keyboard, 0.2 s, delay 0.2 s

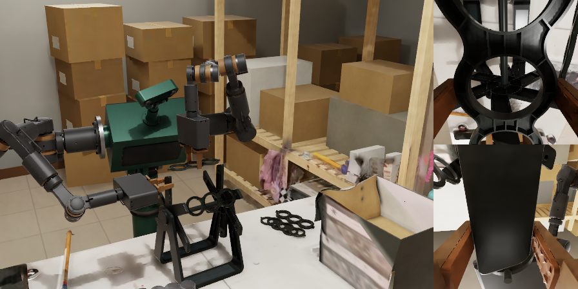R -155 609 1318, 86 0 51, -51 -5 86, 33. L -72 561 1370, 3 99 -11, 51 -11 -86, 59. Base. Head 19 44. Camera 932, 0 34 94, 100 0 0

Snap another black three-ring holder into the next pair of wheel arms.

R> x7 L> f7 x42
